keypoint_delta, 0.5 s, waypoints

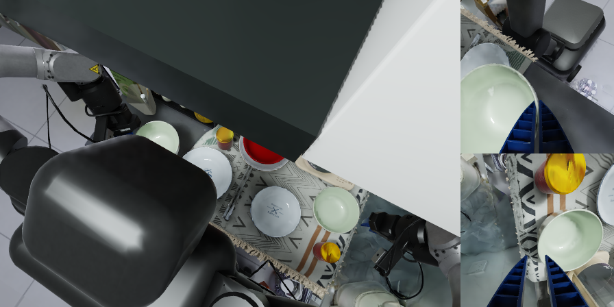R 408 833 34, -14 98 10, -84 -18 51, 26. L -303 813 272, 23 83 -50, -97 20 -12, 4. Camera 963, 0 96 30, 100 0 0

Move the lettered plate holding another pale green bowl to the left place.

R497526516505500495496499497 L501500500504499501495500500
